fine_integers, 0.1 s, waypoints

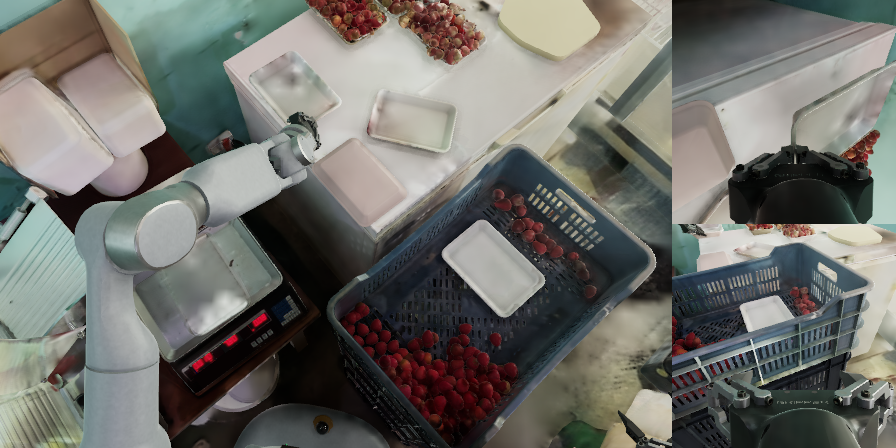R 294 -578 332, 68 40 -61, 49 -87 -2, 102. L 791 145 272, 74 -1 -67, 53 61 59, 4. Camera 156 -39 1283, 36 7 -93, 20 -98 0
29383,-57768,33184,-25376,-6560,-12430,10180,79076,14500,27154,10437,21009,4571,365

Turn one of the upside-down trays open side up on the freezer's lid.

29383,-57768,33184,-25376,-6560,-12430,10180,79645,12845,25017,9875,21285,4788,159
